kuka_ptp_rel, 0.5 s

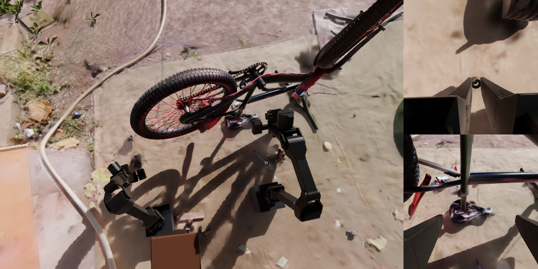R joints 0 70 73 -44 0 -1, 353 -312 387, 76 0 -65, 0 -100 1, 86. L joints 30 110 42 -12 3 20, 260 453 29, 17 4 -98, 18 -98 -1, 8. Camera 20 64 1237, 34 -6 -94, -19 -98 0

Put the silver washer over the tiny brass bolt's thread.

L: PTP_REL {A1 0.23, A2 1.27, A3 -0.45, A4 1.71, A5 0.04, A6 0.23}
L: GRIP(4.4)
